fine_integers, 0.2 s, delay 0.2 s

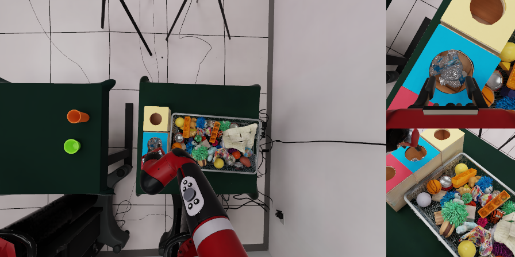R 561 208 195, 34 16 -93, 44 -90 0, 41. Camera 656 29 1036, 0 -2 -100, -2 -100 2
56141,20760,19540,-29262,-6718,-5736,4116

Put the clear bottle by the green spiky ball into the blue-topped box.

55305,19960,22048,-29290,-6656,-5745,4096
